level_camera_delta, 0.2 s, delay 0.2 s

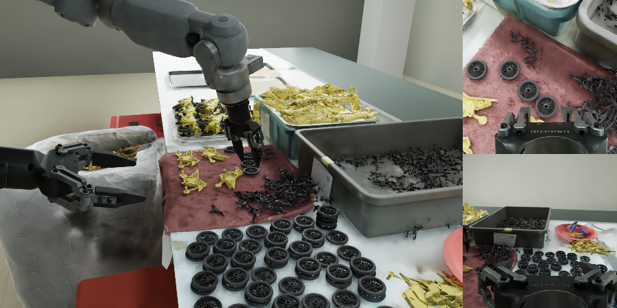R -121 235 463, 91 26 32, 32 1 -95, 102. L 45 385 855, 21 95 23, 73 0 -69, 48. Camera 421, 0 39 92, 100 0 0

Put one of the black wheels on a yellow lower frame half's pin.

L500506499499500500499
